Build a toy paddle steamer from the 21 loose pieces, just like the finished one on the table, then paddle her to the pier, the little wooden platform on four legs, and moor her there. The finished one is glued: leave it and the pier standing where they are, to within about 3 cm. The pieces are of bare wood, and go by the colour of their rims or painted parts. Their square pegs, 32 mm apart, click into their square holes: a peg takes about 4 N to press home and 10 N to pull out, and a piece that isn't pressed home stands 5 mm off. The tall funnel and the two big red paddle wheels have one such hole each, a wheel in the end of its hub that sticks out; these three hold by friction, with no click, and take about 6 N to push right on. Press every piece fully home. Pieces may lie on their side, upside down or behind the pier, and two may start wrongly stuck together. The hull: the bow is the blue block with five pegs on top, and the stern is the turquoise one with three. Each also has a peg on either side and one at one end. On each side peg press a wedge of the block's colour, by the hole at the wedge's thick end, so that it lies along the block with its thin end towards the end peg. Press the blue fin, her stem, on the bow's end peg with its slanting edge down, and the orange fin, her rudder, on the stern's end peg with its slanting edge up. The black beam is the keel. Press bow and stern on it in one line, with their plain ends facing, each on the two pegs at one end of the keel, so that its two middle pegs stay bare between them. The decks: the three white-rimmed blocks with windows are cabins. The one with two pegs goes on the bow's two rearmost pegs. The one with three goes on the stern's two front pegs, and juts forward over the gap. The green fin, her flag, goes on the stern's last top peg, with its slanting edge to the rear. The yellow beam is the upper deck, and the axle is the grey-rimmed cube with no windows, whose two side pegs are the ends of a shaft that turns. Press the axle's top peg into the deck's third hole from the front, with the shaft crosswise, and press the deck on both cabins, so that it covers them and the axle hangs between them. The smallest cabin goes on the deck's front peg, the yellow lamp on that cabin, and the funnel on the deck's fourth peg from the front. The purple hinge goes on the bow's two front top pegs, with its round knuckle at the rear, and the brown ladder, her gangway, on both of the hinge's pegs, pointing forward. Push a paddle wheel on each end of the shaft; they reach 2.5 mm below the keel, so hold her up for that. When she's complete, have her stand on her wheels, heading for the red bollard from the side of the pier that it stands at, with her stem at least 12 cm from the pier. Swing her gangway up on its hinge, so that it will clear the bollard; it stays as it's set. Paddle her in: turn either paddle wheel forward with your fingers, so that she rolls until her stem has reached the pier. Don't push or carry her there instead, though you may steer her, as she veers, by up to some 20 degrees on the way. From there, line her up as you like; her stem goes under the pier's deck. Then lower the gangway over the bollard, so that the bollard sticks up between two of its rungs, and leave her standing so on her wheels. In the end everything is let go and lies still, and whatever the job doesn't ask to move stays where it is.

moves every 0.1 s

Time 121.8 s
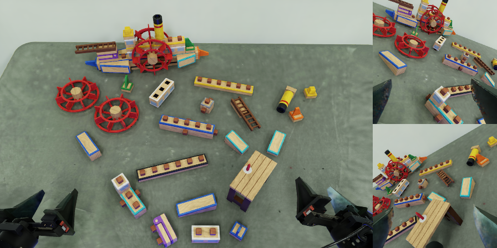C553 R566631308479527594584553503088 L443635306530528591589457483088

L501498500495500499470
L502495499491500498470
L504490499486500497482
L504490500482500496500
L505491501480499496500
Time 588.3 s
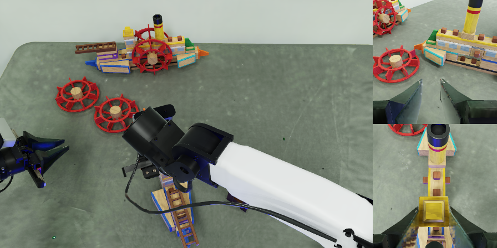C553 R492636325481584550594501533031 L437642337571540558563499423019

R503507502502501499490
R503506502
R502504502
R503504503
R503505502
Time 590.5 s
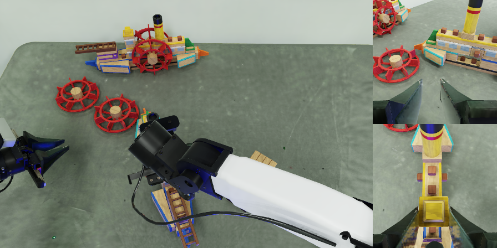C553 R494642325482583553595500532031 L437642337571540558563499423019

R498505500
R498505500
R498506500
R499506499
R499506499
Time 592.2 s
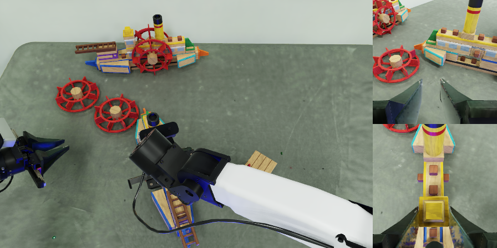C553 R494645325481581556595499532031 L437642337571540558563499423019

R505516494493499496490
R505516494494499496490
R505516494495500496490
R505515494495500496490
R505515493495500496490
R505516493495500496490
R505516493495499496490
R502505498498500499490
R498494502501500502490
R499498501
R500502500500500500490
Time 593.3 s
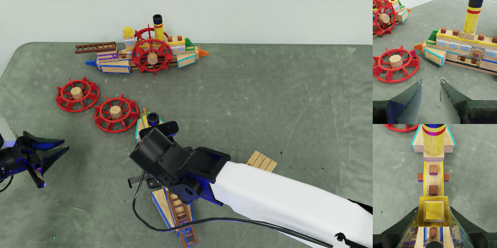C553 R494645325481581555595500533031 L437642337571540558563499423019

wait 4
R502509497498499496490
R505516494497497493490
R505515494498499495490
R505514494499500497490
R505514494497502499490
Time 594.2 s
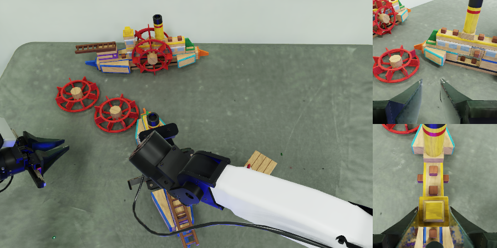C553 R494645325481580558595499532031 L437642337571540558563499423019

R504514494495504500490
R504514494493500500490
R505514494491495499490
R504514494491497497490
R504514494492500494490
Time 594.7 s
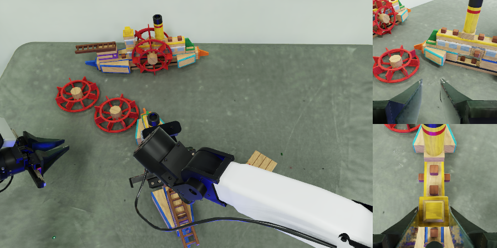C553 R494645326479581555594502533031 L437642337571540558563499423019

R504513494494502493490
R504513494495504493490
R506515493496502495490
R508517492497498497490
R508517492496498497490
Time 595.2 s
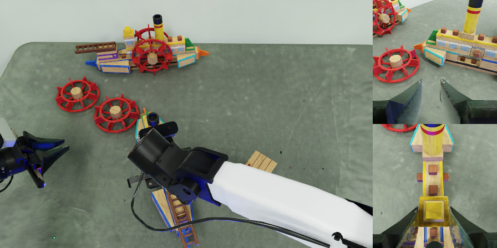C553 R493645325482581556595500531031 L437642337571540558563499423019

R507517492495498496490
R507517492494499495490
R506517492494499495490
R502505497497499499490
R498492502501500502490
R499496501
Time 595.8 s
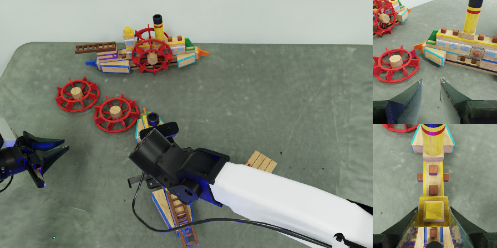C553 R494645326482581556595500532031 L437642337571540558563499423019

R500501499499500500490
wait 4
R500500499499500500516
R500500499499500500516
R500500499500500500513
R499497501
R499497501
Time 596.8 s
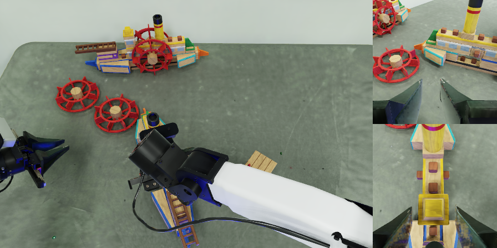C553 R494646325482582554595499532045 L437642337571540558563499423019

R499497501
R500497501
R502488494 L496502508497497501510
R503479487 L491505515495494503510
R511472484499499501500 L485508522492490505506
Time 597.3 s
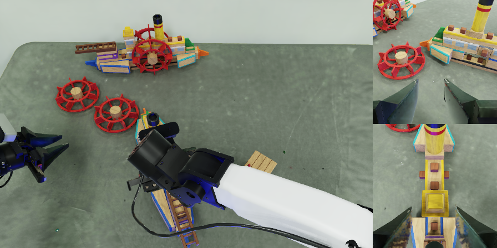C553 R494641322481581555595500532045 L435643341567544560567498426028

R519470486498498501500 L482508525491488505500
R516480491 L487506518493491503500
R518485495498496501500 L486507518493490503500
R524486496497493502500 L482509524491487504500
R531483496497491503500 L478509529491485506500
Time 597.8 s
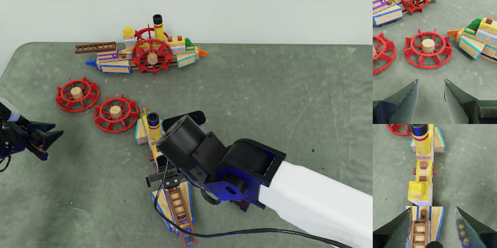C553 R503631320476581553593504535045 L428646350555554564578495437028

R530484494498490504500 L477510528491484506500
R530487492499489504500 L478509526492484505500
R530486491500488505500 L478509524492484504500
R529486490502487505500 L481508522494486503500
R528486488504487506500 L483507520495487503500
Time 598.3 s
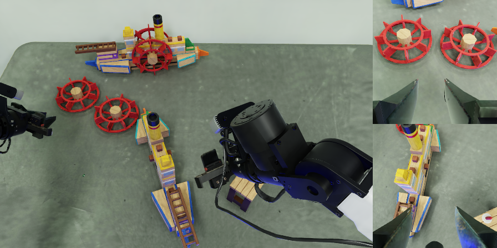C553 R519623317462578549587512548045 L418650363535566567590496457028

R525487486505486506500 L485507518496489503500
R523487486507486506500 L486505516497490503500
R518489486508487505500 L489506514497491503500
R516490485509488505500 L491506513498492502500
R513491486509489505500 L493506512498494501500
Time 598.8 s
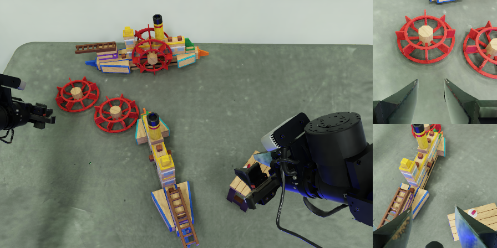C553 R532617310447568550576512564045 L413653370521570568596498472028

R511491486509490504500 L494506511499495501500
R508492487509491504500 L498506510500497501500
R506493488508491503500 L500507508
R502495492505493502500 L500504506
R502496493505494502500 L499502506
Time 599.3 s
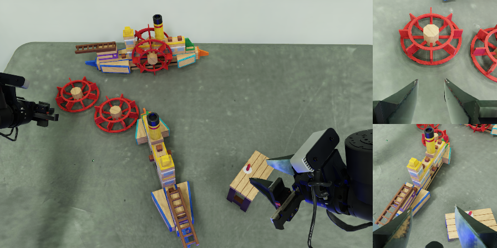C553 R536614306439560552569507572045 L412655373519571568597498475028

R503497492505495502500 L500503507
R501496493505495502500 L500503506
R501496493505495502500 L500502504
R501497493505496502500 L499500503
R501497493504496502500 L499500503
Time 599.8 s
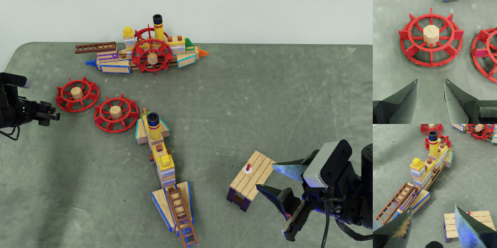C553 R538614303436556553566503575045 L412656374519571568597499475028

R501497494504496502500 L499500502
R501496493505495502500 L499500502
R499497494504496501500
R498497496502497501500
R498498498
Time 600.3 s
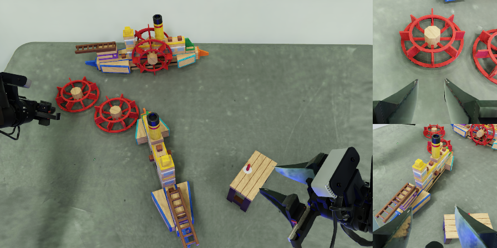C553 R539613301435553554564500577045 L412656375518571568597499475028

R498498498
R498498498
R498498498
R498499498
hold
hold
